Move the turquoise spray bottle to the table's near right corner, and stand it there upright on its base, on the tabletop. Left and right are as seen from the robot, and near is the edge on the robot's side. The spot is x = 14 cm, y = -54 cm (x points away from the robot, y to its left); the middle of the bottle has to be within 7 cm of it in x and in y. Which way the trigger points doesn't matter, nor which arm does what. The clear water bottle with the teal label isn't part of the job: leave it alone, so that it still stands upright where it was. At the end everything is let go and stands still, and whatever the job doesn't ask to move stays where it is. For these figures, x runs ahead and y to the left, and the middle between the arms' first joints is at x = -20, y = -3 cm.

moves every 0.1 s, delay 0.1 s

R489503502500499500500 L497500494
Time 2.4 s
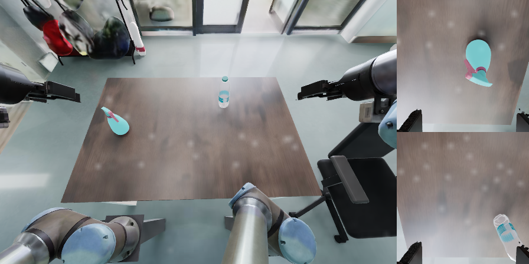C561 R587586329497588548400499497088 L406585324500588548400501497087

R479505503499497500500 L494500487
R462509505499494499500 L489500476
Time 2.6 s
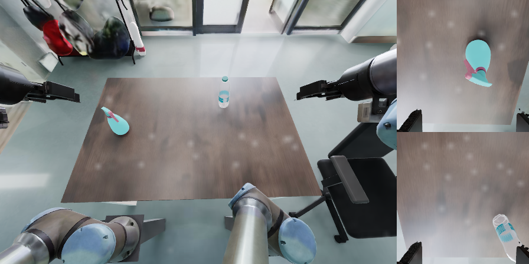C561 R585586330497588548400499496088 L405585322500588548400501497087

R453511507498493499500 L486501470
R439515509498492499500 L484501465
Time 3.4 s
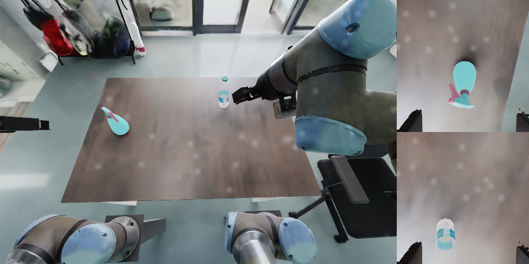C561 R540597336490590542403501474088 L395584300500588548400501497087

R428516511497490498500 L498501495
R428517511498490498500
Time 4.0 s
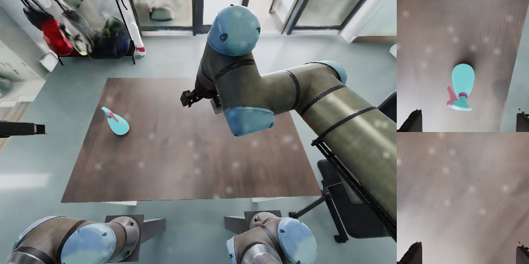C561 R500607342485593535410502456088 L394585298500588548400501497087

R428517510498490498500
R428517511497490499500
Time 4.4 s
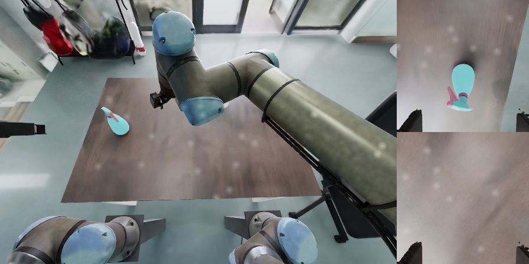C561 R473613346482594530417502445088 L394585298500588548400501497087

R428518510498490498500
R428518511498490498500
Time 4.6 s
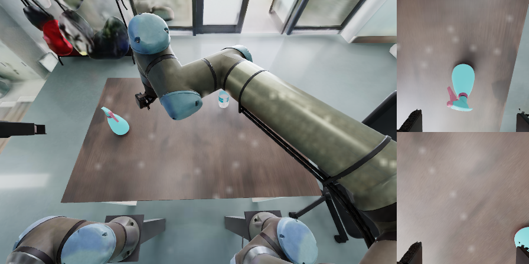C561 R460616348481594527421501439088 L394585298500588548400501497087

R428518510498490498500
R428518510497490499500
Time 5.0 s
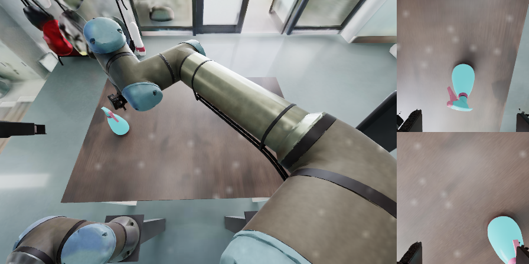C561 R434623351480596522429501430088 L394585298500588548400501497087

R428518510498489498500
R436517508498491498500
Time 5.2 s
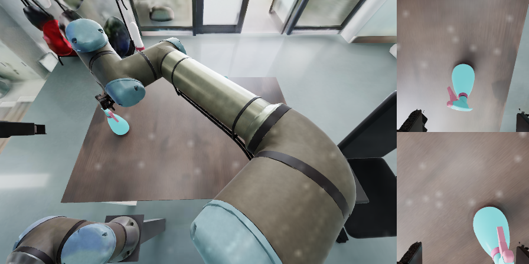C561 R420626353479596519434500425088 L394585298500588548400501497087

R443514507498493499500
R459512505499496499500
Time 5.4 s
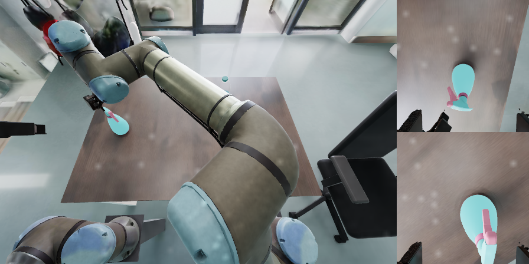C561 R409629355479596516438500421088 L394585298500588548400501497087

R468509505
R484506502
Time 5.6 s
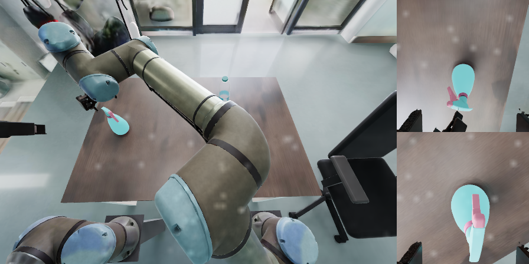C561 R401630356479597515440500420088 L394585298500588548400501497087

R493503501
hold
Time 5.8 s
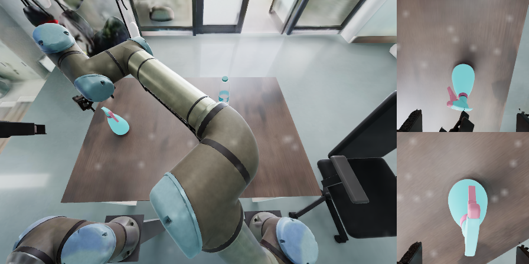C561 R398631356480597515440500420088 L394585298500588548400501497087

hold
hold
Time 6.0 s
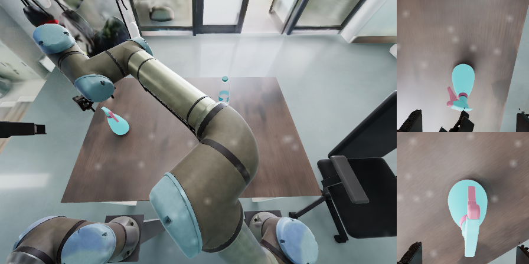C561 R398631356480597515440500420088 L394585298500588548400501497087

R499504500500500500475
R498508499500500500475
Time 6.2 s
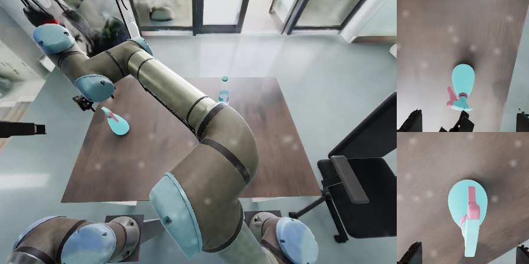C561 R398631356480597515440500420087 L394585298500588548400501497087

R497511499500500500477
R497512499500501500492
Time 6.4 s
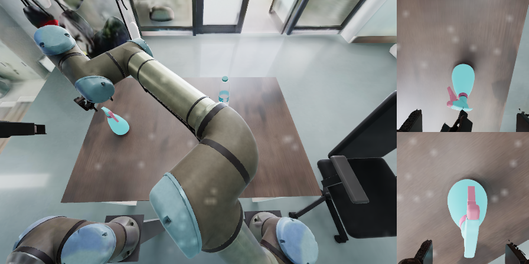C561 R398633356479597516440500420067 L394585298500588548400501497087

R497511500
R498512500
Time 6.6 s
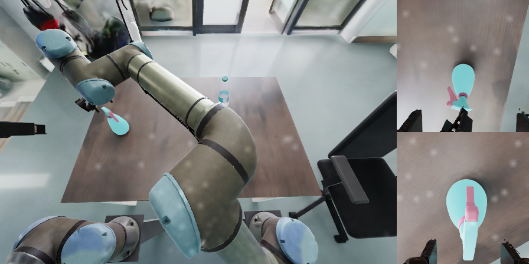C561 R397634356479597516440500420063 L394585298500588548400501497087

R498512500
R498512500
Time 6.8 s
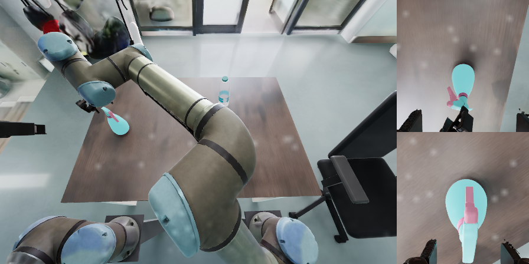C561 R397636356479597516440500420063 L394585298500588548400501497087

R497511500
R497512500
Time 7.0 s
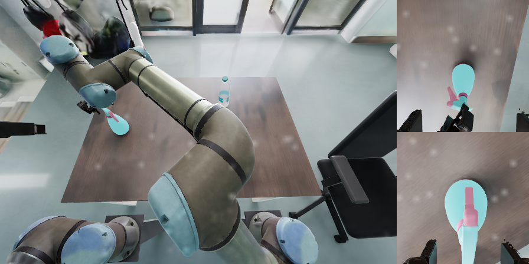C561 R397638356479597516440500420063 L394585298500588548400501497087

R498512500
R498512501
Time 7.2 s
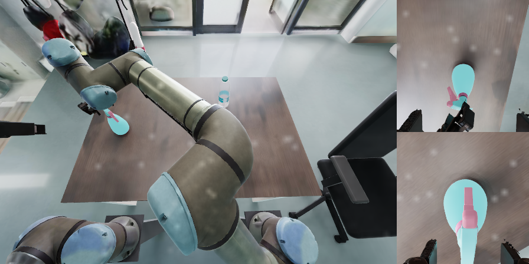C561 R396640356479597516440500420063 L394585298500588548400501497087

R498511501
R497512501
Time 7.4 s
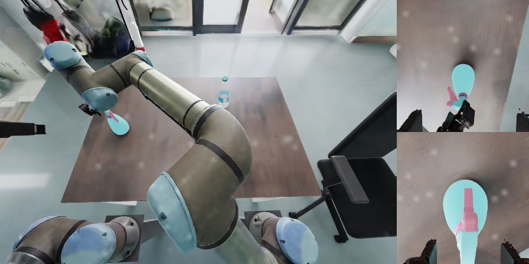C561 R396642357479597516440500420063 L394585298500588548400501497087

R498511501
R498512501
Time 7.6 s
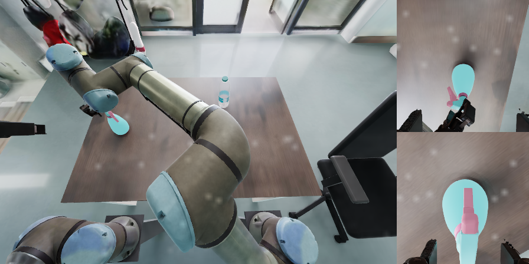C561 R395644357479597516440500420063 L394585298500588548400501497087

R498512502
R498512502
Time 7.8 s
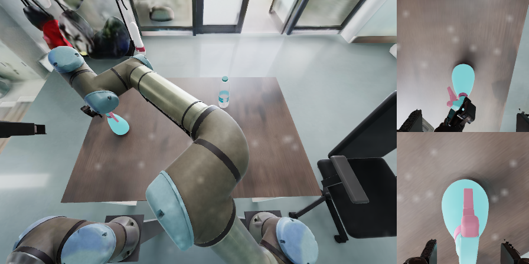C561 R395645357479597516440500420063 L394585298500588548400501497087

R499508501
R500504500
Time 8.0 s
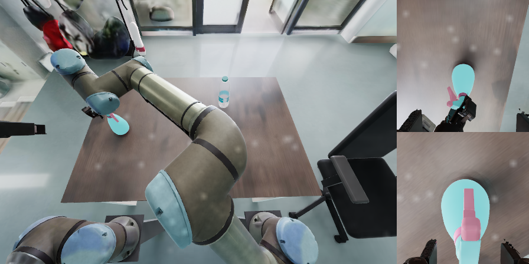C561 R395647357479597516440500420063 L394585298500588548400501497087

R500502500
hold
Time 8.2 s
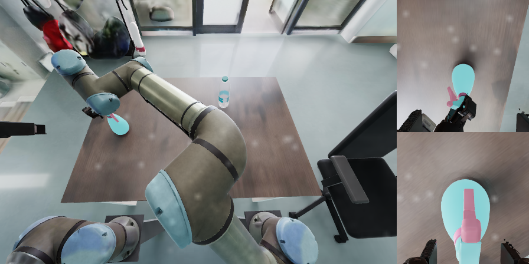C561 R395648357479597516440500420063 L394585298500588548400501497087

hold
hold
R500500500500500500460
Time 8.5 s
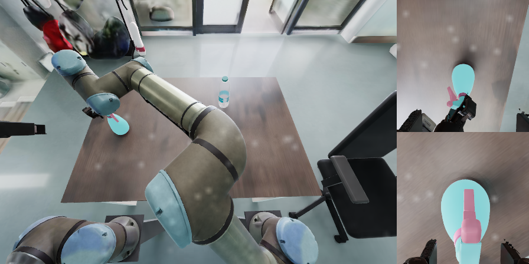C561 R395648357480597516440500420063 L394585298500588548400501497087

R500500500500500500460
R500500500500500500460
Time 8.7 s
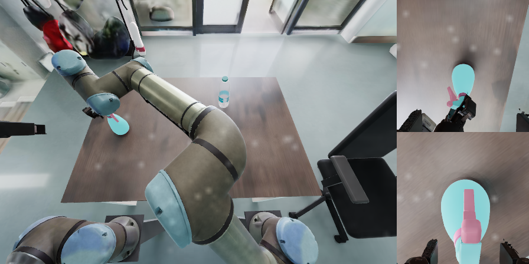C561 R395648357480597516440500420054 L394585298500588548400501497087

R500500500500500500460
R500500500500500500469
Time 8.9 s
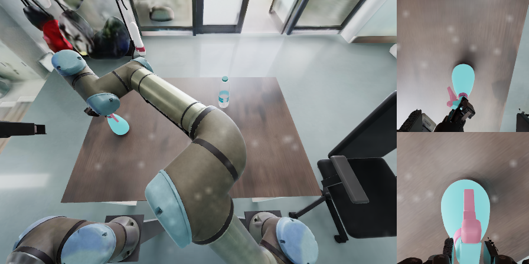C561 R395648357480597516440500420026 L394585298500588548400501497087

R500500500500500500479
R500499500500500500480
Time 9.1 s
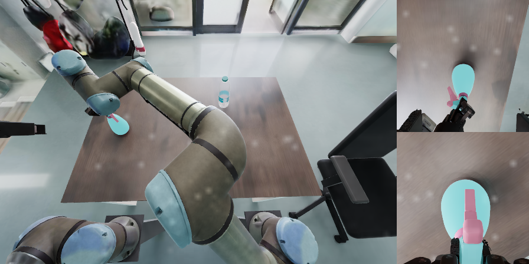C561 R395648357480597516440500420020 L394585298500588548400501497087

R500499500500500500480
R500495500500500500480
R500491500
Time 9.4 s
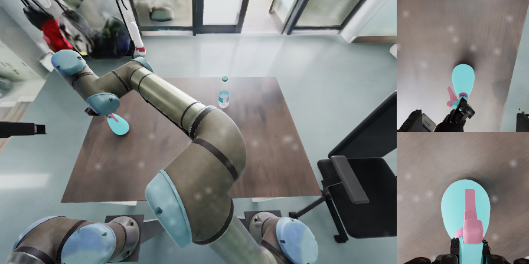C561 R395648357480597516440500420020 L394585298500588548400501497087

R500484500
R500480500
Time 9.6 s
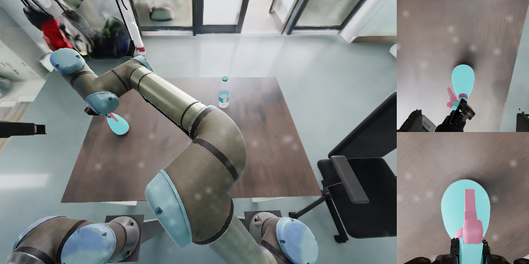C561 R395646357480597515440500420020 L394585298500588548400501497087

R500484500
R500491500
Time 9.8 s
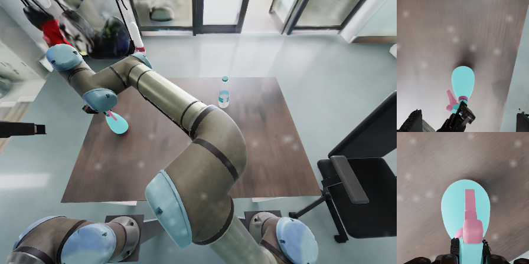C561 R395643357480597515440500420020 L394585298500588548400501497087

R500496500
R500496500
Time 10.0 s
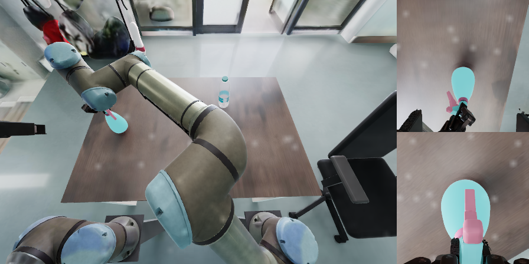C561 R395643357480597515440500420020 L394585298500588548400501497087

R500497500
hold
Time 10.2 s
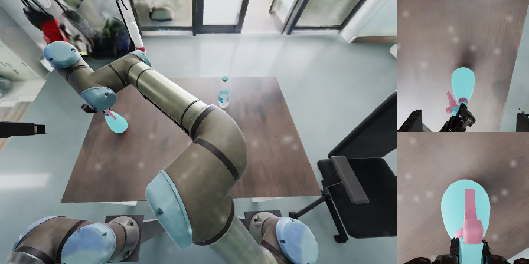C561 R395642357480597516440500420020 L394585298500588548400501497087

hold
hold
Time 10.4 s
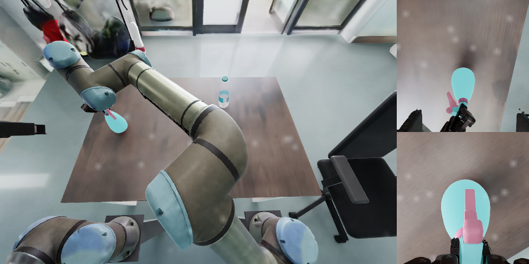C561 R395642357480597516440500420020 L394585298500588548400501497087

hold
R510497498
R519493497
R536491494
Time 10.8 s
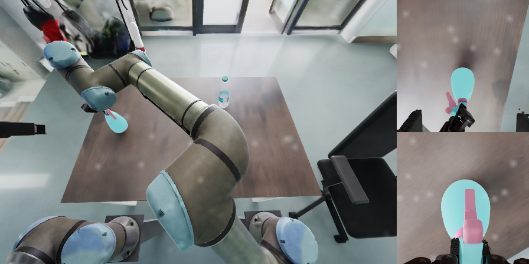C561 R396641357480597516440500420020 L394585298500588548400501497087

R545491493
R559492490
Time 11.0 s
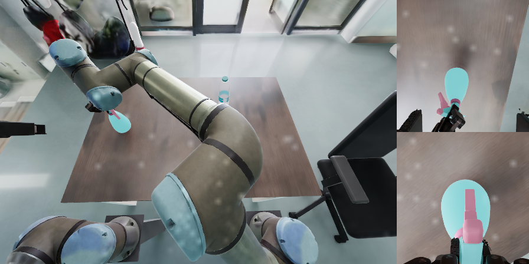C561 R403639356480597516440500420020 L394585298500588548400501497087

R565492490
R570495489
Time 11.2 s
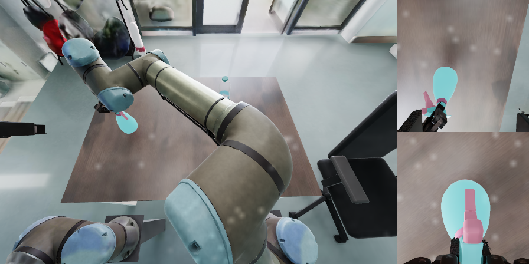C561 R414638354480597516440500420020 L394585298500588548400501497087

R569496489
R569499489
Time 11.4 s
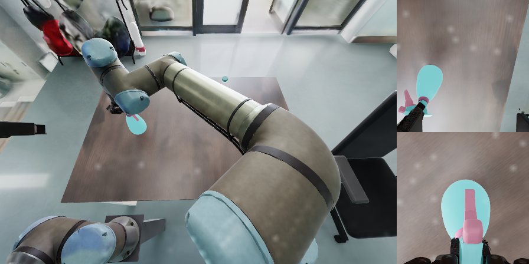C561 R427637352480597516440500420020 L394585298500588548400501497087

R569499489
R570500489
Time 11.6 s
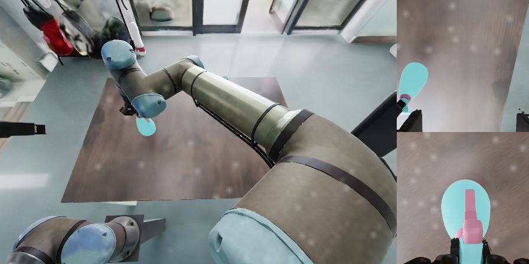C561 R439636350480597516440500420020 L394585298500588548400501497087

R570500488
R570501488
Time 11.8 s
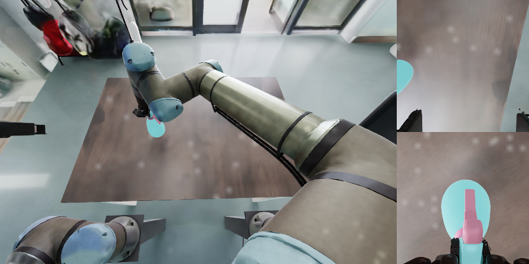C561 R452636348480597516440500420020 L394585298500588548400501497087

R569501489
R569501489
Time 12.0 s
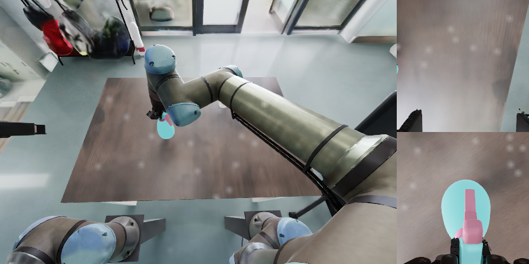C561 R465636345480597516440500420020 L394585298500588548400501497087

R569501489
R570501488
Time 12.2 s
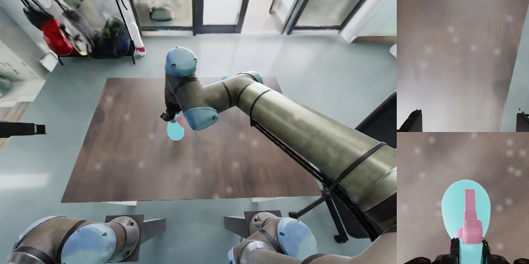C561 R478636343480597516440500420020 L394585298500588548400501497087

R570501488
R570501488
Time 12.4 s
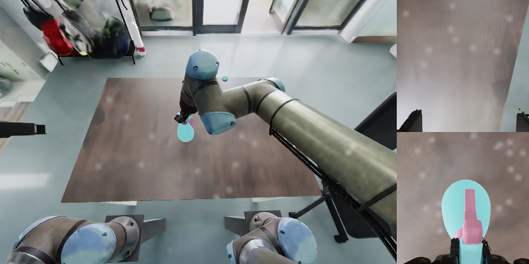C561 R491636341479597516440500420020 L394585298500588548400501497087

R569501488
R569501488
